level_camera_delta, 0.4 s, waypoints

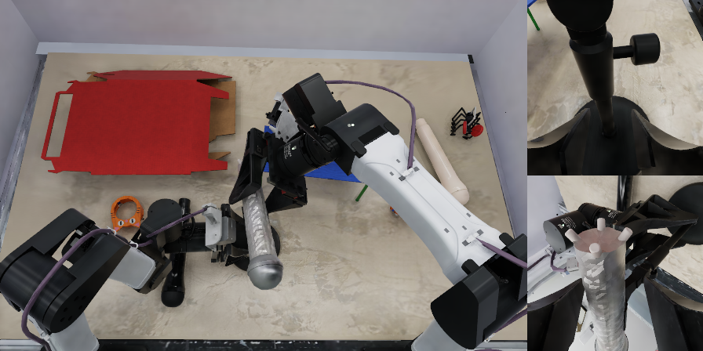R -2 649 248, -69 72 -7, 73 69 -2, 70. L 6 805 221, 99 13 8, 8 3 -100, 46. Camera 862, 3 91 41, 100 -3 0

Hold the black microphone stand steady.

R501490498503502500459 L494508503496496502454
